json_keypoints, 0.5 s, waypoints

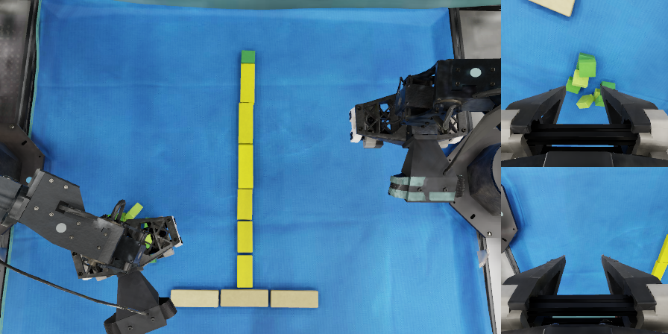R 41 -220 164, 0 -1 -100, 0 100 -1, 47. L -125 175 84, 0 3 -100, -35 94 3, 47. Camera -158 8 801, 23 -2 -97, 0 -100 2
{"right": {"points": [40.8, -218.6, 284.4, 41.1, -253.6, 164.8, 41.3, -186.4, 164.0]}, "left": {"points": [-125.3, 170.6, 204.0, -137.0, 206.0, 85.2, -113.8, 143.5, 83.0]}}

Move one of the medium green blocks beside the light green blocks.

{"right": {"points": [40.6, -218.5, 284.6, 41.0, -253.8, 165.0, 41.2, -185.9, 164.2]}, "left": {"points": [-129.5, 173.2, 185.5, -142.8, 209.9, 67.1, -118.7, 146.6, 64.2]}}
